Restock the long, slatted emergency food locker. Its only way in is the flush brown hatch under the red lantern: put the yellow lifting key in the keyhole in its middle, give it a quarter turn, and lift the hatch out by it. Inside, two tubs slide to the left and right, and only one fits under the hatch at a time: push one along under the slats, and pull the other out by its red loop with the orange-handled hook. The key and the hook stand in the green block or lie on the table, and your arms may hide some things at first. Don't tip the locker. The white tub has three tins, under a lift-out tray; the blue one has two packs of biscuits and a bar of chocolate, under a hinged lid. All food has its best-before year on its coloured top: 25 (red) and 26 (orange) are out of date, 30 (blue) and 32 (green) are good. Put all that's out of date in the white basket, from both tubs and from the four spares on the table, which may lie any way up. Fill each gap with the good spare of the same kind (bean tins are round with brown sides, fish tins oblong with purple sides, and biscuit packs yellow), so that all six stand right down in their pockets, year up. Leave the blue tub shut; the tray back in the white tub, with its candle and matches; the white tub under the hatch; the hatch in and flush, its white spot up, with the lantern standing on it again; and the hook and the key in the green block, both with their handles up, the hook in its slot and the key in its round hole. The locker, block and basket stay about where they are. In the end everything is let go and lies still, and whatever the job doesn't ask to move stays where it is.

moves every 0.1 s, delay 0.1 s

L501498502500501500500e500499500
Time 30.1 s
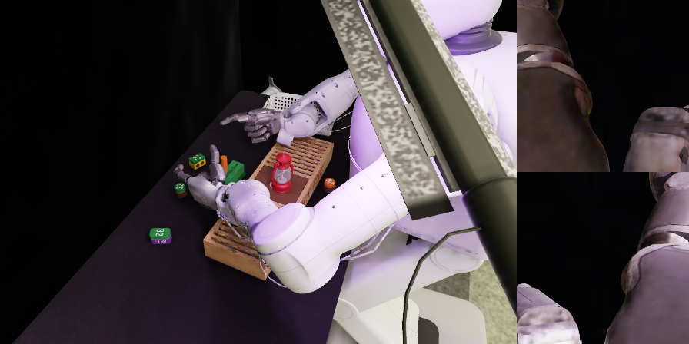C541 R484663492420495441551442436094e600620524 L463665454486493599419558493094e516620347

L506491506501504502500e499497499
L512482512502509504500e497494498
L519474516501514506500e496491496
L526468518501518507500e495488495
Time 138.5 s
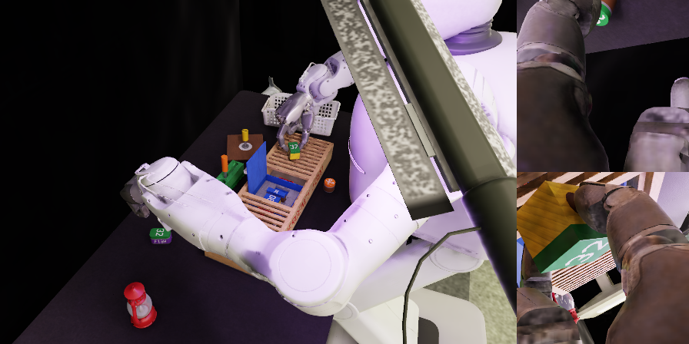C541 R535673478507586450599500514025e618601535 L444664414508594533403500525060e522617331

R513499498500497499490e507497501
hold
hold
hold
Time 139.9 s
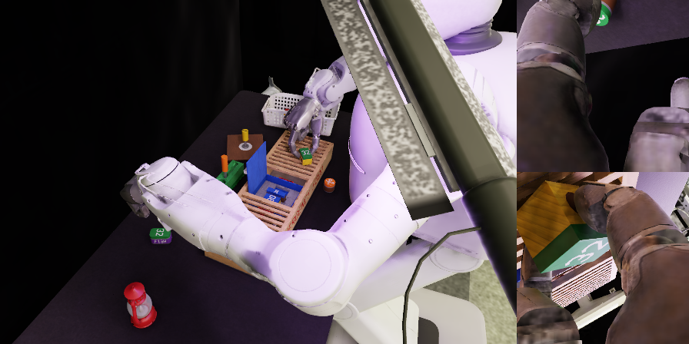C541 R538677478509586450599499517025e619602535 L444664414508594533403500525060e522617331

R500500500500499500516
R500500500501500500511
hold
hold
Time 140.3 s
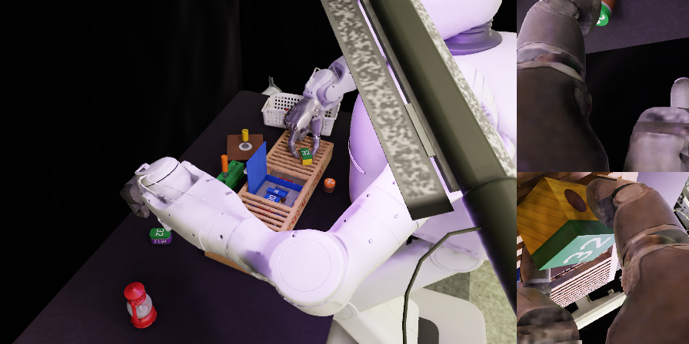C541 R538677478509586450598499517035e620601535 L444664414508594533403500525060e522617331

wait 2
R500489500
R500479500
R499478501
R500481501
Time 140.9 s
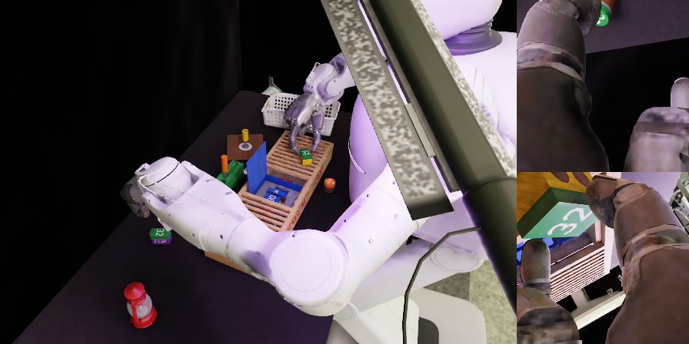C541 R538671478510587451598499518035e621600535 L444664414508594533403500525060e522617331

R500490500
R500498500
hold
hold
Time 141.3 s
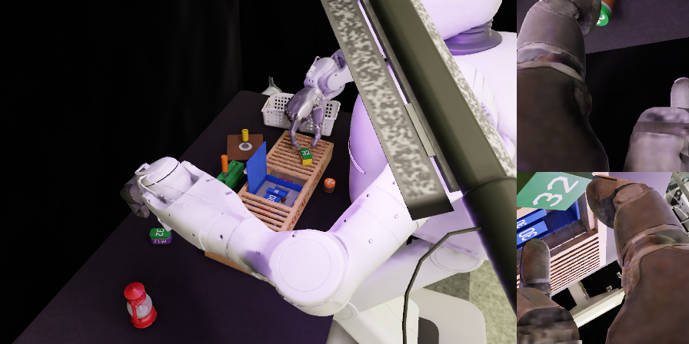C541 R538668478509587451598499518035e623597535 L444664414508594533403500525060e522617331

R483491536506507501500e504495501
R460468605515521502500e513487501
R463456619516524502500e515485501
R485474560507512501500e508492500
R498494511
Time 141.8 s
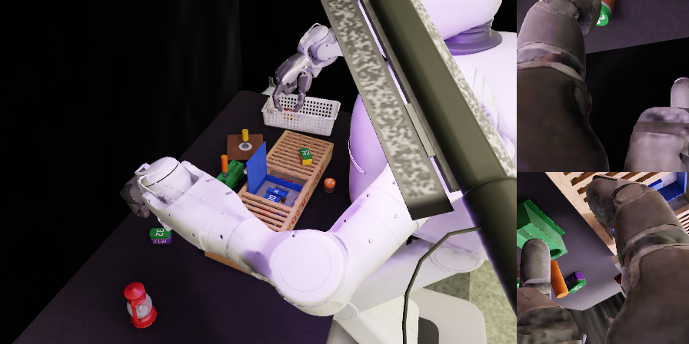C541 R526656514497594466600500492035e627594536 L444664414508594533403500525060e522617332

hold
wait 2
L513495520501506500500e497501505
L551482568503523500500e491502517
L602466610503543501500e483501532
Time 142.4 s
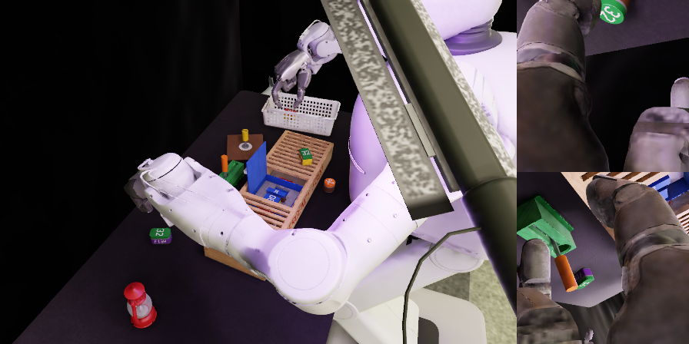C541 R526656513497594466600500493035e627594536 L453660427513593533408499539060e520617335

L572475571502529501500e488500523
L588472562501533502500e488498526
L633463569499548505500e483494538
L592474543500532503500e489496526
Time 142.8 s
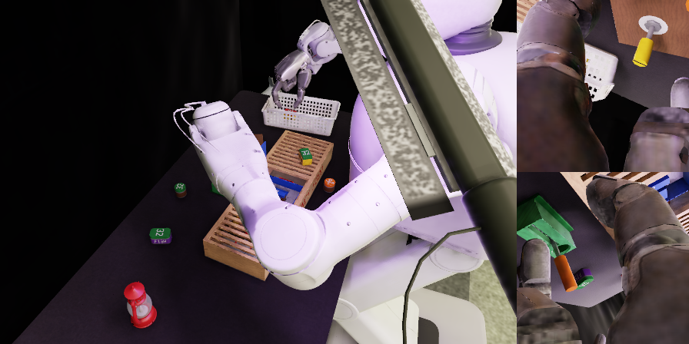C541 R526656513497594465600500493035e627594536 L500646460527594521448496585060e515617346

L570484518499524503500e492495519
L566486511498523504500e493494518
L536491506500512502500e496497510
L505499501
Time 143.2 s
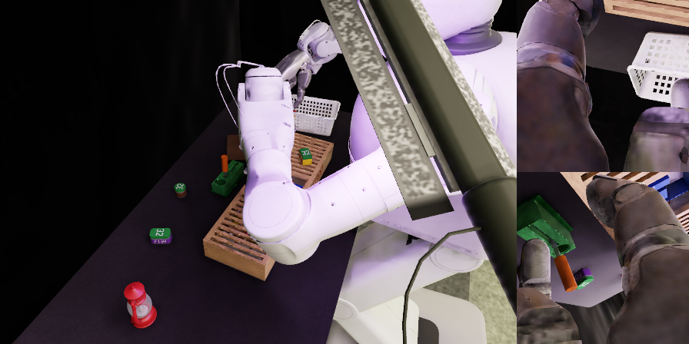C541 R526656513497594465600500493035e627594536 L522641465528595513472495596060e512615354

hold
hold
hold
L506517508500503500500e501505507
L524556522500509501500e505515523
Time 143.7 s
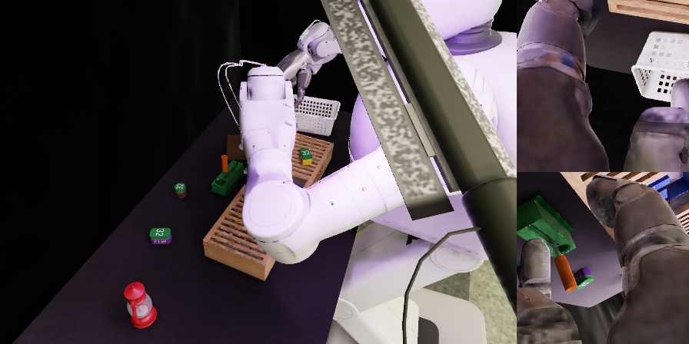C541 R526656513497594465600500493035e627594536 L522644466528595513473495596060e512617357

L542583527499516502500e509523533
L541569518499515502500e509519528
L520529507500507501500e504508512
L504505501
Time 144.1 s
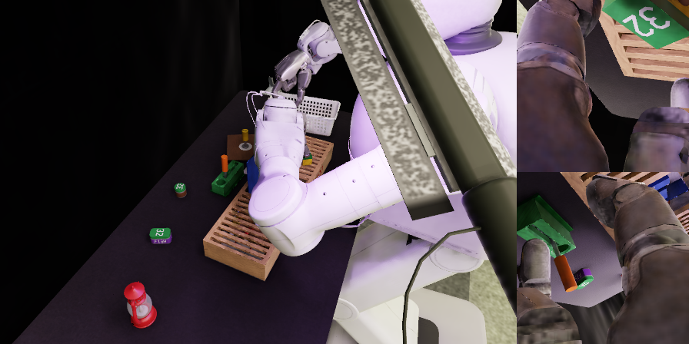C541 R526656513497594465600500493035e627594536 L536669474527596507490495599060e514622365

hold
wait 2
L501507501e502502502
L503521503e505507504
L505524503e506508504
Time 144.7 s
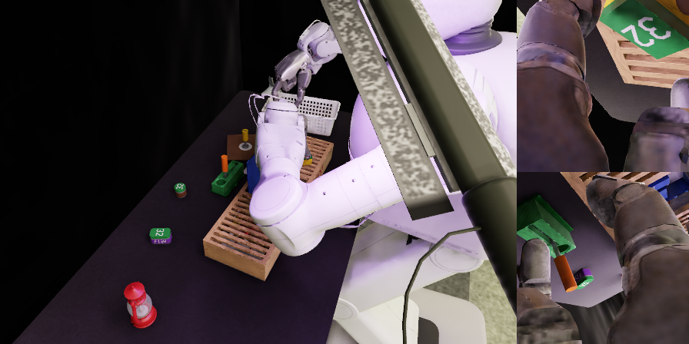C541 R526656513497594465600500493035e627594536 L536673474527596508489495599060e515623366

L504512501e503504502
L502502500
hold
hold
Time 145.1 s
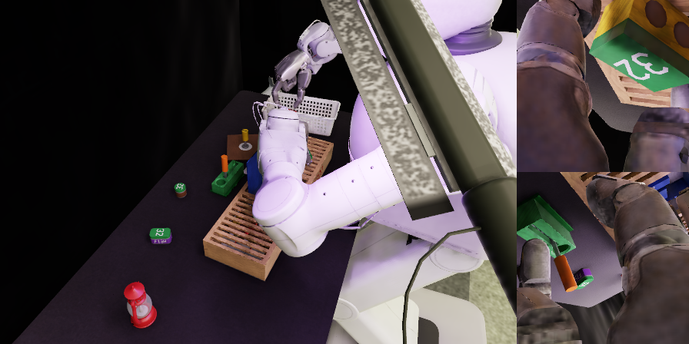C541 R526656513497594465600500493035e627594536 L537676474527596508490495599060e516625367

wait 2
L500500500500499500461
L500500500500499500461
L500500500500500499484
L500500500500500500485
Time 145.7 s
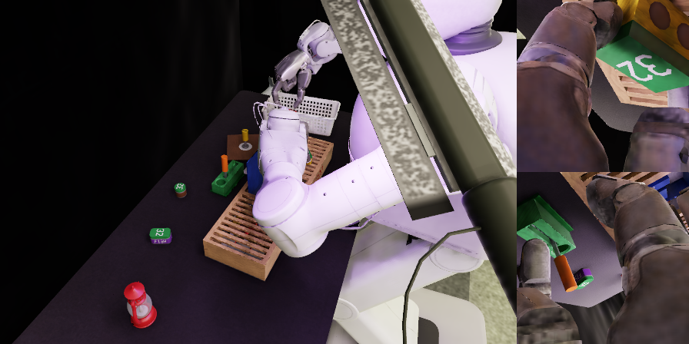C541 R526656513497594465600500493035e627594536 L537676474527596508489495599041e516625366

L500500500500500500485
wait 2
L500492500
L500483500
L499482500
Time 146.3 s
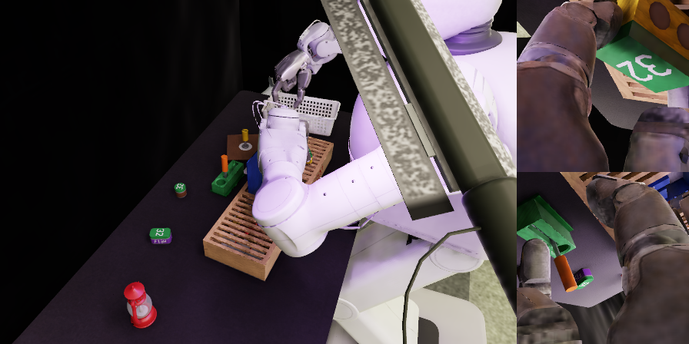C541 R526656513497594465600500493035e627594536 L537673474528596508490495599041e516624366

L499484500
L499491500
L499497500
hold
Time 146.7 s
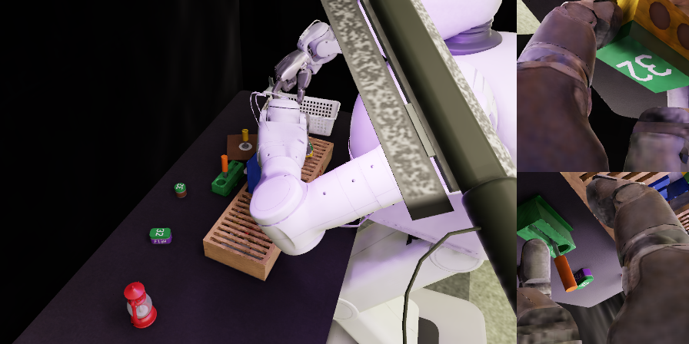C541 R526656513497594465600500493035e627594536 L537669474528596508489495599041e515623365

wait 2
L500499500501497499490e502503497
L499496499504490497490e508511487
L495494496506483496490e515519476
L490493490506478495490e520521470
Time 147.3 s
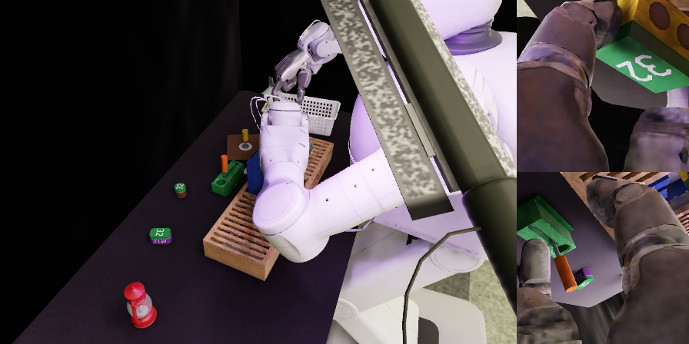C541 R526656513497594465600500493035e627594536 L536667474529594517475490596041e518627360

L486494485504476495490e522519468
L486496483503479496490e520514472
L490498487502487497490e513508481
L496500495501495499490e505503493
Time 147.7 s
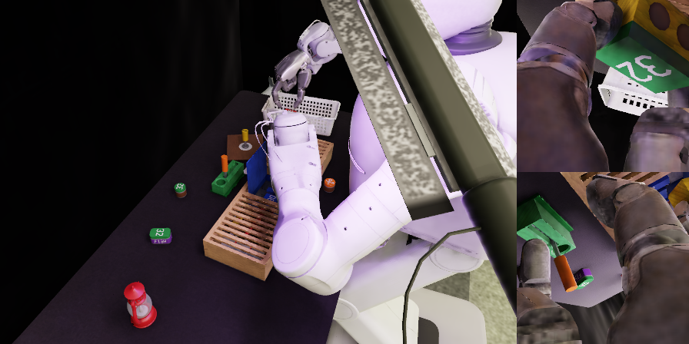C541 R526656513497594465600500493035e627594536 L531665468528591529448488585041e525633350

hold
hold
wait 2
L497502498500496499490e504503497
L488507490500486498490e514509488
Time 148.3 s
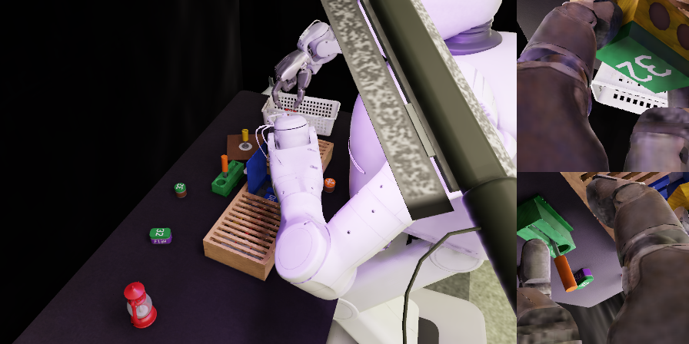C541 R526656513497594465600500493035e627594536 L530665468527591531446488583041e528634347

L479514479500476497490e525513478
L475519469498471496490e531513473
L478519466497474496490e530510475
L486513475497483498490e520505483
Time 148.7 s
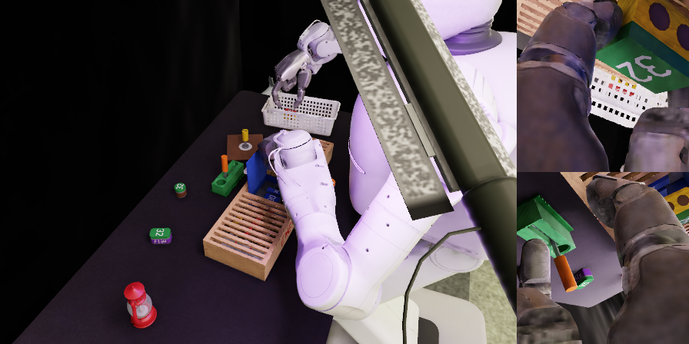C541 R526656513497594465600500493035e627594536 L520672456519591538418493557041e536638340

L495506489499493499490e508501493
L499501498
hold
hold
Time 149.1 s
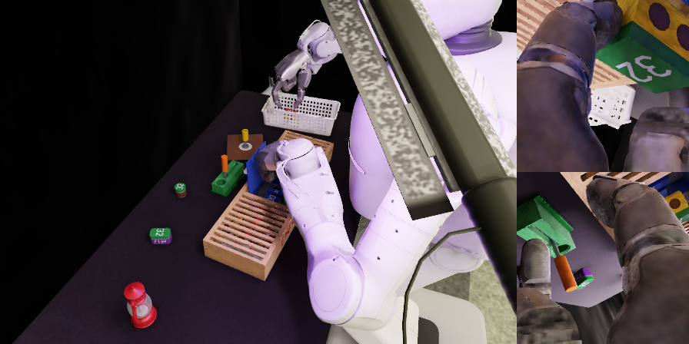C541 R526656513497594465600500493035e627594536 L519673454517591538415494552041e540639337

hold
L500515500496500502490e500502504
L500543500490500506490e501507512
L502547500489500507490e502508514
L502523500495500503490e501504507
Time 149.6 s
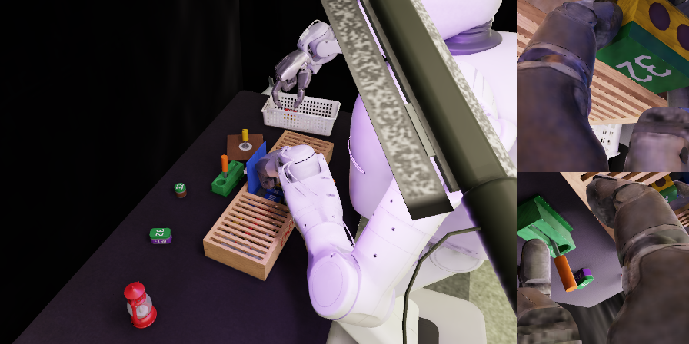C541 R526656513497594465600500493035e627594536 L519686453511596527415494553041e540641339

L500504500
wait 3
L500501500
L501503501500501500490
L501504501
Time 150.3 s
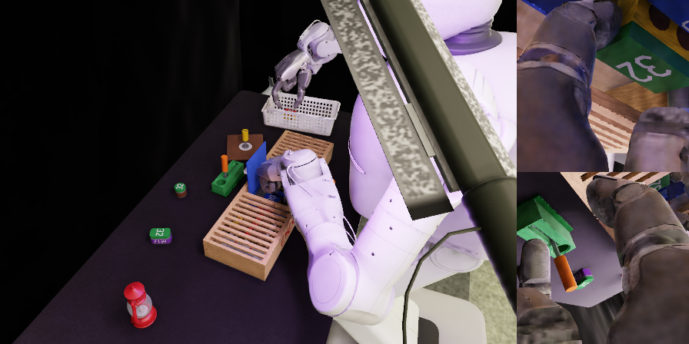C541 R526656513497594465600500493035e627594536 L519688453510596527415494553041e541641341

L501502501500501500490
L500502500
L500504500
L500504500e506504502
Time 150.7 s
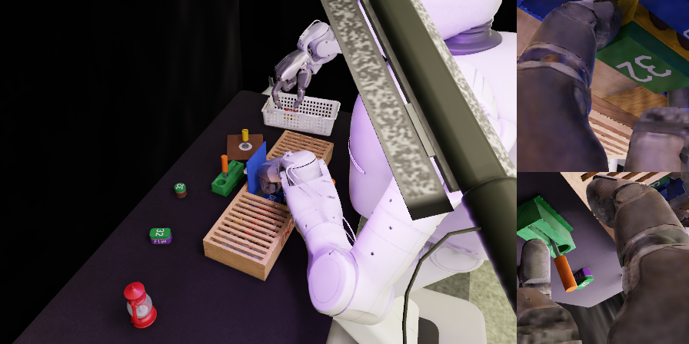C541 R526656513497594465600500493035e627594536 L519689454511596527416494554041e541642341

L500503500e506504502
L501504500
L500504500
L501504500
